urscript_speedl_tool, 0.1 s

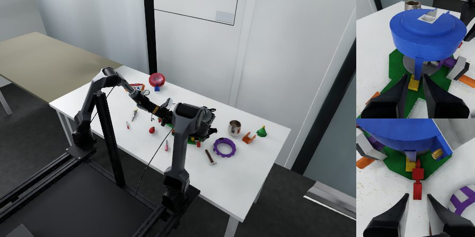R 117 885 904, -6 96 27, 97 0 23, 26. L -4 887 1056, 85 52 -13, -14 -2 -99, 23. Camera 948, 0 63 77, 100 -1 0

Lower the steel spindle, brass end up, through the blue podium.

speedl(in_tool([0.000, 0.000, 0.000, 0.00, 0.00, 0.00]), a=5) # right
rq_move(187) # right
speedl(in_tool([0.056, -0.062, -0.110, 0.21, -0.02, -0.04]), a=5) # left
rq_move(197) # left
